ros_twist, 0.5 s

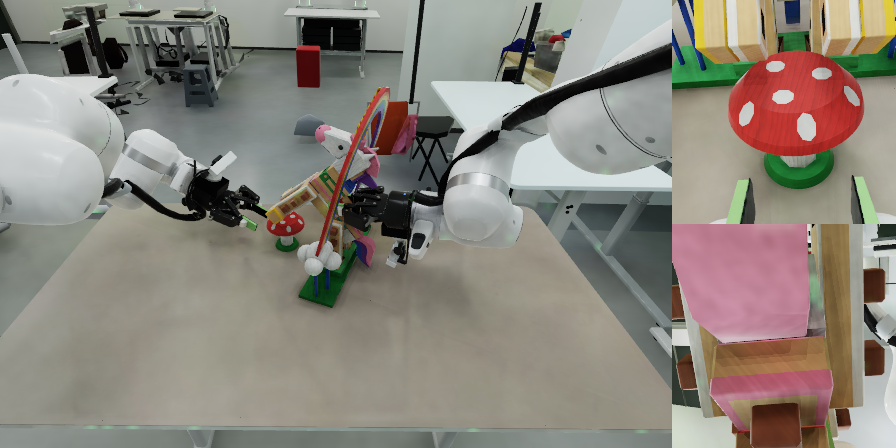R 551 -13 160, 36 93 -12, -93 36 0, 32. L 622 172 53, -34 -87 -36, -93 37 0, 51. Camera -69 1 584, 79 -2 -61, -1 -100 2

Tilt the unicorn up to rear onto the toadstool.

right_twist: {linear: {x: 0.003, y: 0.009, z: -0.002}, angular: {x: -0.19, y: 0.07, z: 0.00}}
right_gripper: {position: 0.000}
left_twist: {linear: {x: 0.000, y: 0.000, z: 0.000}, angular: {x: 0.00, y: 0.00, z: 0.00}}
left_gripper: {position: 0.051}
